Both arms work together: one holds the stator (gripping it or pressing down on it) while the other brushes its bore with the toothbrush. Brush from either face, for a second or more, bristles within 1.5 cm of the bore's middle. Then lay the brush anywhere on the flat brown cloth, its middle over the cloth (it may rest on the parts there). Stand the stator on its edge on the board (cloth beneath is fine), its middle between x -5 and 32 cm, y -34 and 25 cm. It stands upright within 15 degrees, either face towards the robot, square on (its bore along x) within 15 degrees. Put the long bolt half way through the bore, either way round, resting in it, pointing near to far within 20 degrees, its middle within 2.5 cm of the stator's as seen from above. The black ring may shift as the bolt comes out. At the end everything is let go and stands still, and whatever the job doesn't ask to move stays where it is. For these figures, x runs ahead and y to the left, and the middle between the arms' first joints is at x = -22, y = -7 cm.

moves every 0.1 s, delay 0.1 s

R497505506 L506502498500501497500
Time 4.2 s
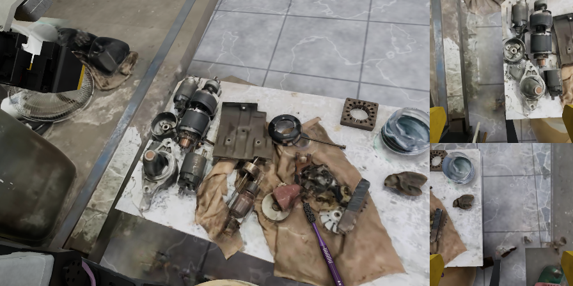C559 R598564267513588546596501472094 L433568325517589543593499464094

R493509513 L513503496499501495500
R489517521499501500495 L526507491498503489493
R487520527499501501495 L538507488499504484493
R493515522 L532503490501503485500
R494516525500504500494 L534500492502502484494
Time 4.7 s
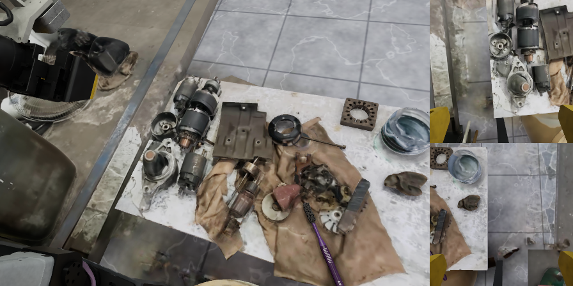C559 R593569273511589545597501474090 L439573321525590537592490462088

R492518528501504499494 L536499494503502483494
R486523534500503500500 L542502492502503481500
R491518526500504500500 L533499496502502484500
R493517527501505500493 L532497497502502483494
R492518528501505499493 L535497497502502482494
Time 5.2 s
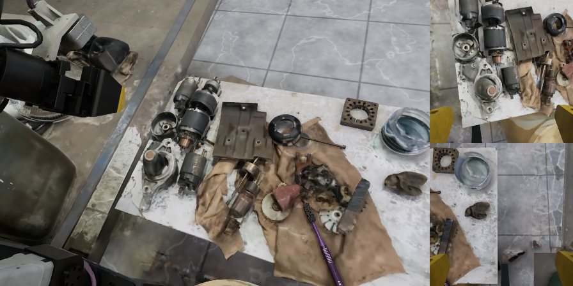C559 R589577283511589543596501474083 L451576317540585534588475460081

R487522533501504500500 L541500492501504480500
R491519527500503500500 L534497494502503483500
R491519527500504500494 L534495496503502483493
R491518529501504499494 L536495496503502482493
R486523534501503499500 L542497493502503480500
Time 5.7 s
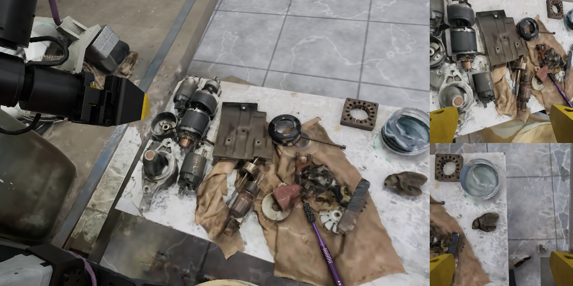C559 R584585294511590543596501472075 L462579313554579530582460458072

R490519527 L533495496502503483500
R491519527500503500494 L534493497502502482494
R490519528500504500494 L537492497503503480494
R486522534500503499500 L542495493502504479500
R488515529 L534492495503503482500
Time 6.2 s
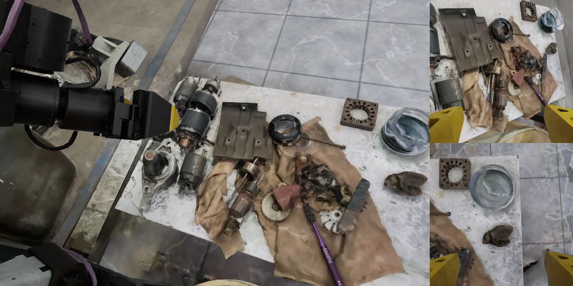C559 R578595304511591540596501471068 L474584308567570525573446457065

R490512530503503499494 L535489497503502481494
R490510533503503499494 L537488497503502479494
R487514539503503499500 L542491493503504478500
R489512531 L534489496503503481500
R488515528501502500493 L535487497503503480494
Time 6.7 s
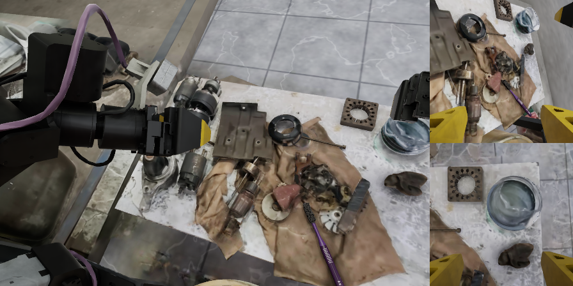C559 R573603316512591540595501470062 L486588304578559520561434457059

R489514530501503500493 L539487498503503479494
R486516537502503499500 L545493494502504478500
R488514529 L537492496502503482500
R487516527500502499494 L537491500503502483500
R488515529501502499494 L541490503505501483500
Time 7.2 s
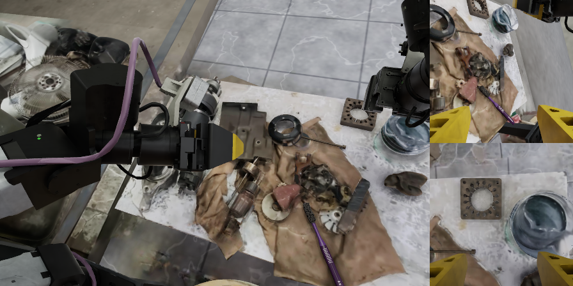C559 R567611326511591539595501469055 L498592300587547515549424457054

R487517534501502499500 L545496503504501483500
R489517524 L535497503504500486500
R491516519 L530494508505498488500
R493511516 L527489510506497489500
R494508517500502499500 L526491510506498491500
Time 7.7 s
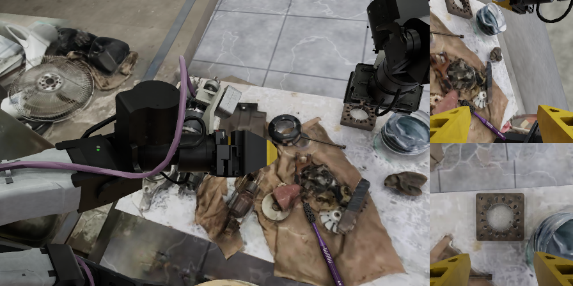C559 R563618336511591539595501469051 L511597299591539513541419457054

R494509514 L523492509505498492500
R495510509498502499500 L520487510506498492500
R495510506497502499494 L518482509506499492500
R496509505497502499494 L517480508506499492500
R496509504497501499500 L515481508506499492500
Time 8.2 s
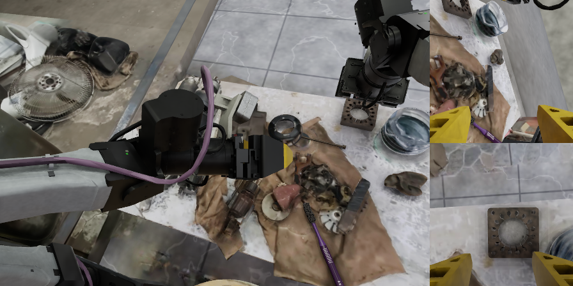C559 R561620342511591540595503468047 L516601300591538513540419457054

R496509504497501498500 L514483507505499493500
R496510504497501498500 L513485506505499494500
R497509503498501498500 L513484506505499494500
R498507500498501498500 L511483506505500493500
R499505499 L509482506504500493500
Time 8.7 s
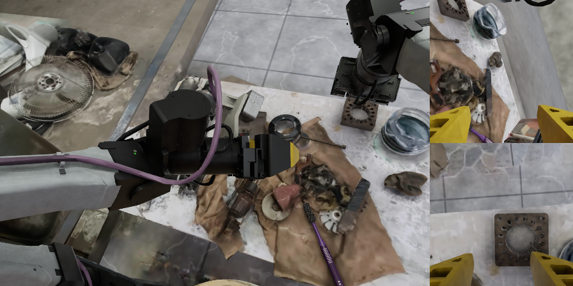C559 R559622345511591540595502467045 L518602300592537514540419457054

R500505499 L508482506504499494500
R500505499 L508482506504499494500
R500505499 L508482506505499494500
R500505499 L507485505504500494500
R499503499 L504491503503500496500
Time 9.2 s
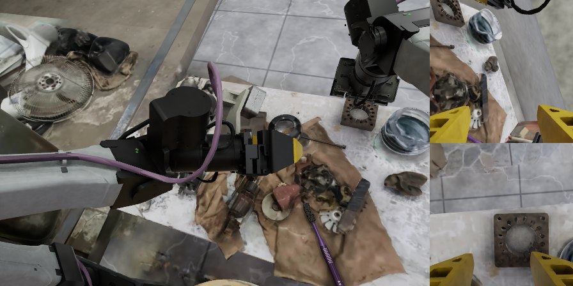C559 R559623345513591539594501467045 L520599301593534515537419455054

L502497501
hold
hold
hold
hold
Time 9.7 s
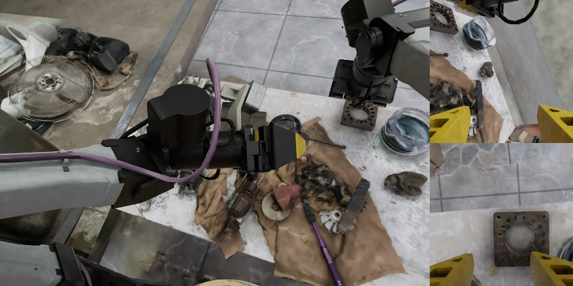C559 R559624345513591538594500467045 L521597302594531516534418453054

R500505501
R500510502
R500525504
R500539506
R500537504
R501536504
R501529506
R500522506
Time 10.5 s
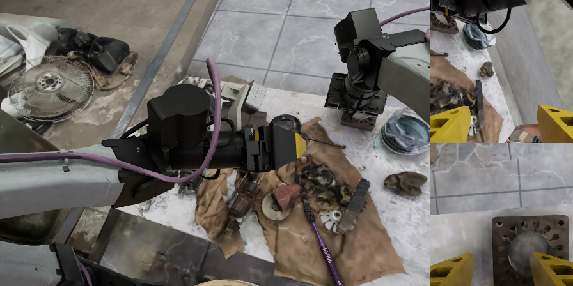C559 R559634346514592537594499467045 L521597302594531516534418453054

R500519505
R494514504
R487510505
R479507507
R473502510
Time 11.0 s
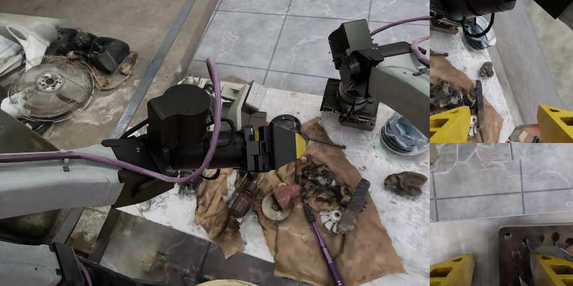C559 R557640348514592538594500466045 L521597302594531516534418453054

R474500509
R475501507
R484496502
R492490498
R502479492498501501515
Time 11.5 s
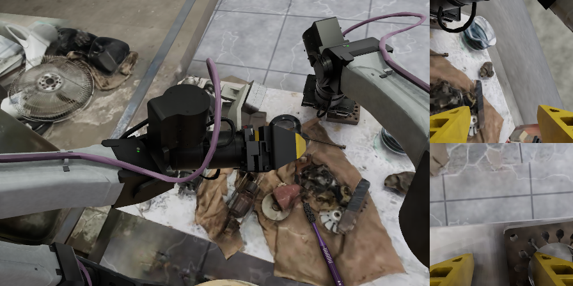C559 R548639352514591539594500467045 L521597302594531516534419453054

R509470489499501501515
R515467480499500501534
R520460474501500501525
R518459478503500502523
R516463489504500502511
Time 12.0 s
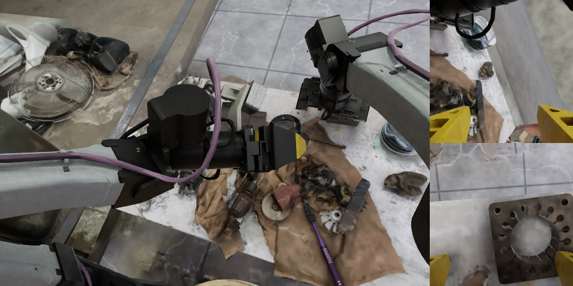C559 R550634344515593534594497467086 L521597302594531515534419453054

R511473498505499502506
R507483496503499502500
R505486495502499502500
R504483498503499502500
R504479501504499502500
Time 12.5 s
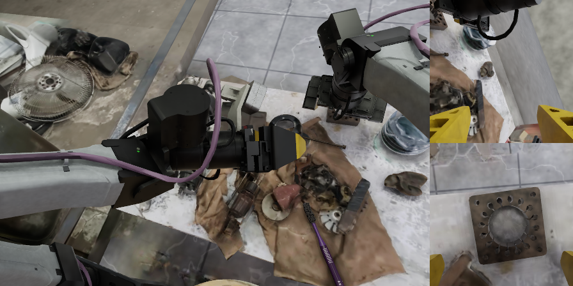C559 R553631342515593534594497466094 L521597302594531515535419453054

R504479501504499502500
R504479501504499502500
R504479501505499502500
R504482501504499502500
R503488501503499502500
R500497502
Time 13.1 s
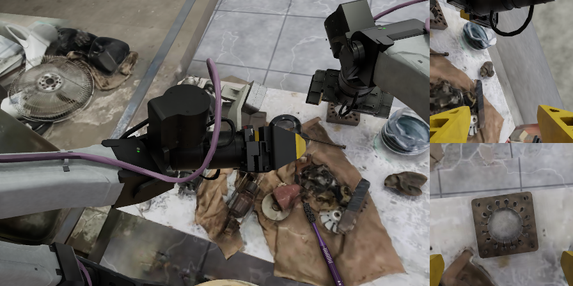C559 R554626342514592537594500466094 L521597302594531515535419453054

R499505500
R498507498
R499506498
R499504499
R499502500
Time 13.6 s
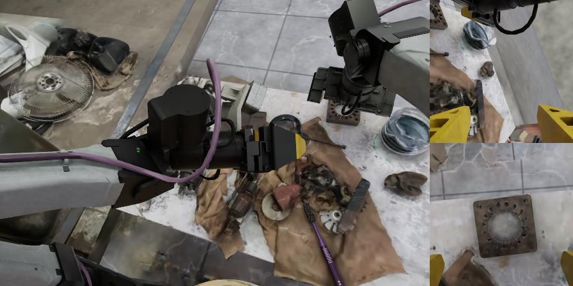C559 R554625342512592538594501467094 L521597302594531515535419453054

hold
R499502500
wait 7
R501507502499500499492
R503511504499499500492
R505524510499496500494
R507537514498493500500
R508541514497494500500
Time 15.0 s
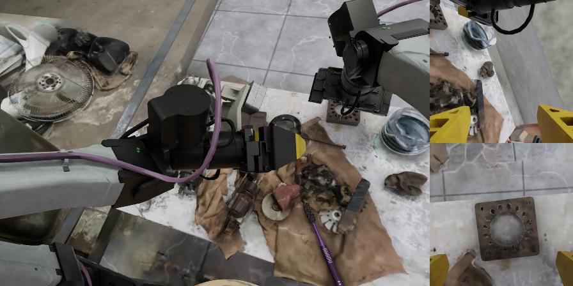C559 R554627343512591539595501469086 L521597302594531515535419453054

R509537512498496500500
R506524510
R503513511
R502508509
R502509505
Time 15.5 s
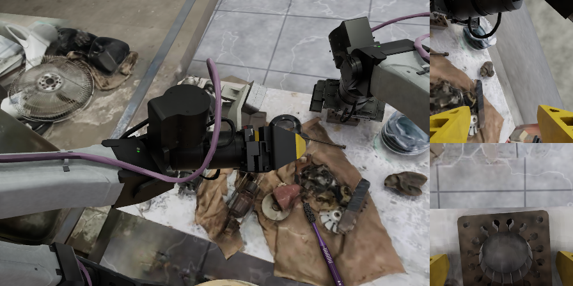C559 R556638346511592537596500473086 L521597302594531515535419453054

R502510503499499501460
R503509502498499501460
R502509502499499501460
R502509501498500501460
R502509501498500501460
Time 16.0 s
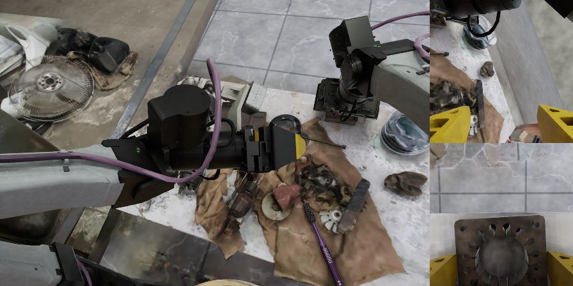C559 R556638347510592538596500473069 L521597302594531515535419453054

R502502500499499501490
R502496499500498500490
R501480497501496501490
R501463497503494501490
R501441497506491502490
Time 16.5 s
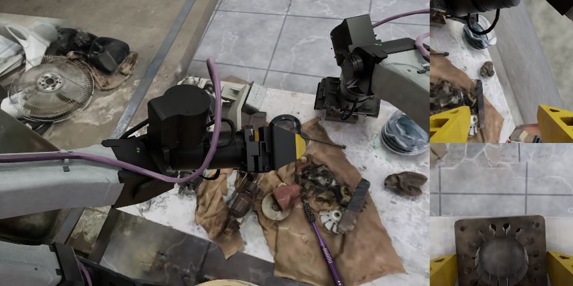C559 R557638348509592538597500476069 L521597302594531515535419453054

R500418498509489502490
R499420499510491501490
R497424505512494500490
R493419502518491501490
R493429501516492501490
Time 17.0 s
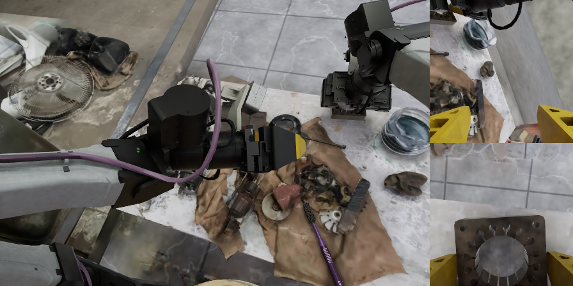C559 R557630346503593537599503485069 L521597302594531515535419453054

R491422494519488502490
R493429502519491501490
R491437493520488502490
R489442489522486502490
R486449481523484503490
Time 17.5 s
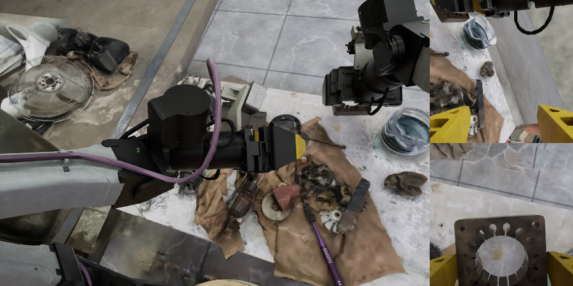C559 R554621340496590543600505497069 L521597302594531515535419453054

R483447482526483503490
R480445485530481504490
R477444485532479505490
R475445483533477505490
R474446483534476505490
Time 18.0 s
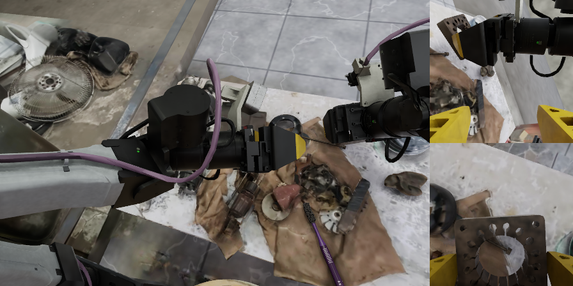C559 R550621324483585550598509518069 L521597302594531515535419453054

R474447483534476506490
R475447485533477506490
R479448493530481505490
R481449496528484505490
R483450498527486504490
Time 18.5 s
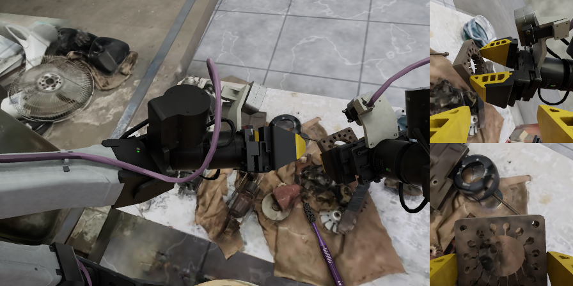C559 R543618311465574557590510543069 L521597302594531515535419453054

R484453497525487504490
R486455497523489504490
R487456500521490504490
R489457502520492504490
R490458502519493503490
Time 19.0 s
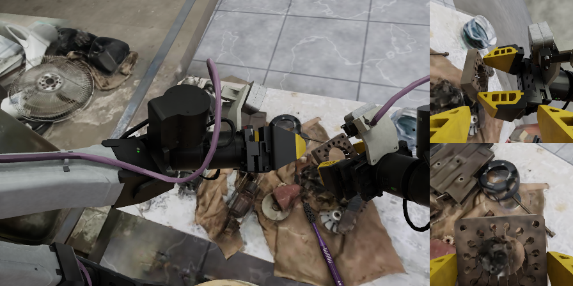C559 R539616307456567560584507553069 L521597302594531515535419453054

R490459501519493503490
R490460499519493503490
R490460500519493504490
R491460502518494504490
R492460505517495503490
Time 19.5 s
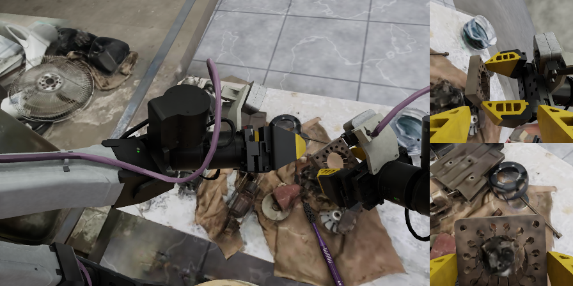C559 R538616304453564560581506558069 L521597302594531515535419453054

R494460507516496503490
R494460507516497503490
R494460507516497503490
R494461507515497503490
R495464507514497503490
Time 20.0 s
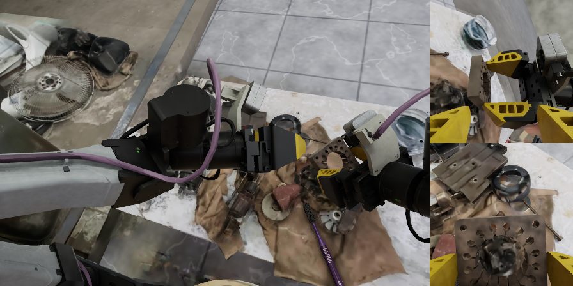C559 R537614304451562561580505559069 L521597302594531515535419453054

R496473506511498502490
R498484504507499501490
R499494503
hold
hold
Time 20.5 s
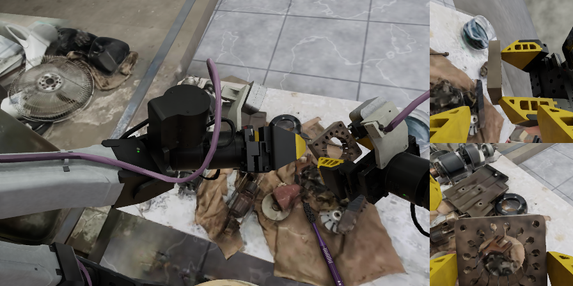C559 R536605305448553567579500562069 L521597302594531515535419453054

R500502500
R500502500
R500502500
hold
R501502500
R501502500
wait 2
L503502501500500500494
L505504503500500501494
L513508505500500500490
L520509508501499500493
L525503509502499498493
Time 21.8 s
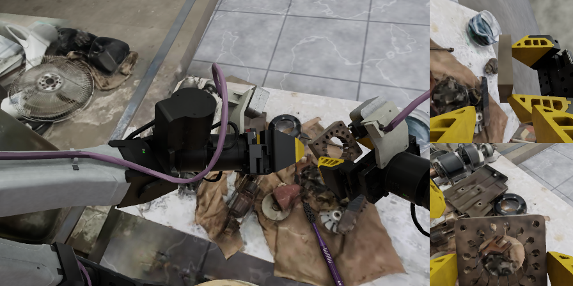C559 R536605306448553567579499561069 L522602302593535515538419455043

L527493510504499495500
L524485510505499493495
L521483509504499493500
L515483507503499494500
R498501498 L512482507503499494500
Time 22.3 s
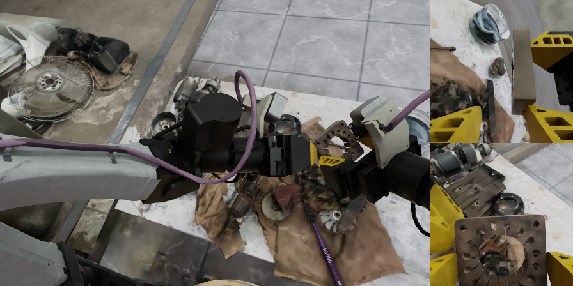C559 R537605306450554568580499560069 L528607303592537514539420455036

R497500498 L510482507503499494464
R497501498 L509482507503499494464
R497500498 L509482507503499495485
R498500498 L508483507503499495500
R498501498 L508484506503499495500
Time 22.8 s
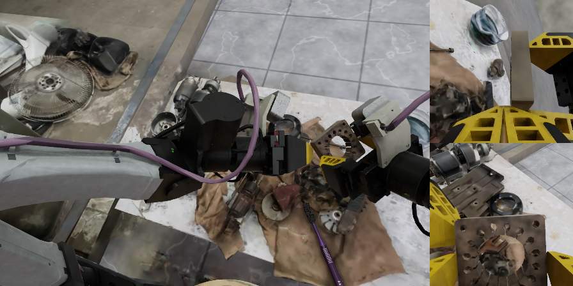C559 R537605306450554568580498560069 L529607303592536514539420455000

R496501497 L506485505502499495500
R495502496498498501490 L505486504502499496500
R495503496497498501490 L504487503502499496500
R495503496498498501520 L504487503502500496500
R495504495497498500520 L504488503502500496500
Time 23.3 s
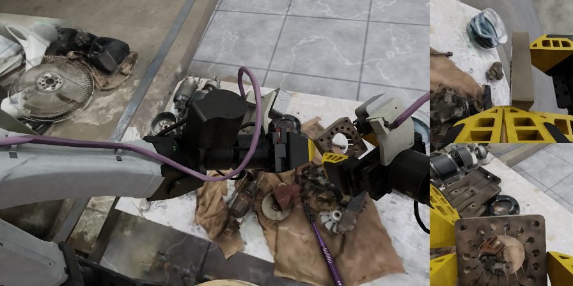C559 R538604307451552569581498559069 L529606304592536515539419455000

R495504496498498500518 L504488502503500496500
R504505499498502498500 L498503498
R511505502498505497500 L492521494496500506500
R512505503498505497500 L491524493496501508500
R512501499499504497500 L492522494496501507500
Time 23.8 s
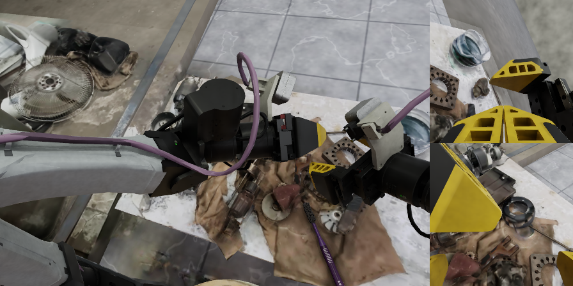C559 R533605305445552565577501564088 L532598306595526518531419451000

R514496496500504498500 L494517495497501506500
R518489485500504498500 L496510496498501504500
R521484474499504498500 L498505498
R516492462493506496493 L496502498502501502500
R509503454486508494493 L493500497505502503500
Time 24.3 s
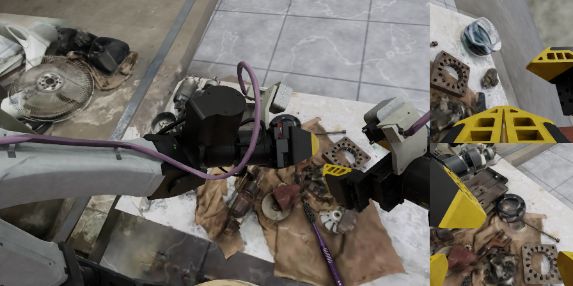C559 R539599300449552568580499561086 L531603305593532517536419453000

R504514461484507494495 L493499497506502503500
R501524459480510493491 L490496497509503504500
R500529457477512492492 L487494496512504505500
R501525465481511494500 L488495497511503504500
R503523463481513493492 L486497497513503505500
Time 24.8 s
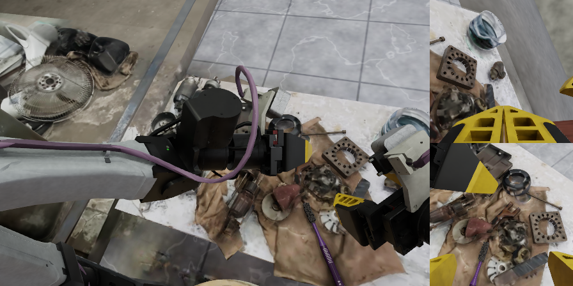C559 R538599286458565563583500555073 L527604303592537516539425446000

R504522461480516492492 L484499497514504506500
R504519467483513493495 L486500498512503506500
R504517465483514492492 L485498497513504506500
R506515464482517491492 L485499497515504507500
R504510471486514492500 L486500498512503506500
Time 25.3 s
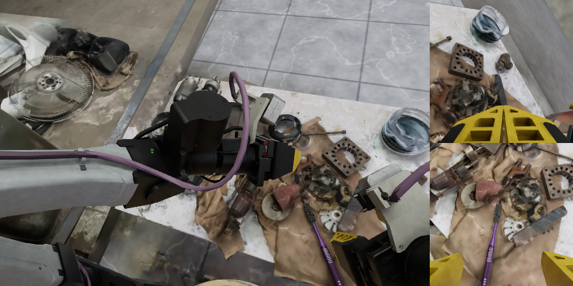C559 R536606273470580552589503546061 L522605300590541516540436434000

R504509473487514493490 L486500498513503506500
R506511477488515493490 L486500498513503506500
R504512478489514493495 L486500497512503507500
R502514488492511494494 L487499498512503506500
R504514497495510495494 L489499499511503505500
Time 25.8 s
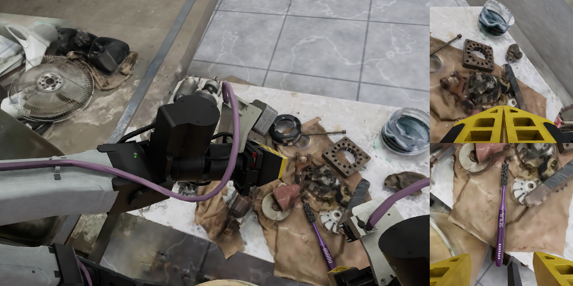C559 R534610261481589541593503536048 L517605298587546518542449425000

R503514503497508496500 L489501498510503505500
R502513504498506497500 L491501498508502505500
R501512504499504498500 L493499499507502503500
R501513505500503498500 L494498499506502503500
R501513505500502498500 L494498499506502503500
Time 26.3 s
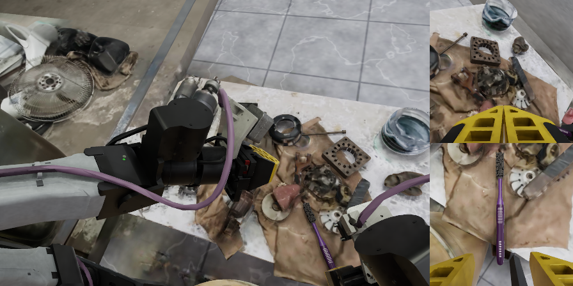C559 R534614262485591538595503531044 L514606297585549519542459419000

R500514506500502498500 L493498499506501503500
R501513505500502498500 L494498499506501502500
R501510504 L496498499505501501500
R502508503 L498498500503501500500
R502506502500502498500 L499497501
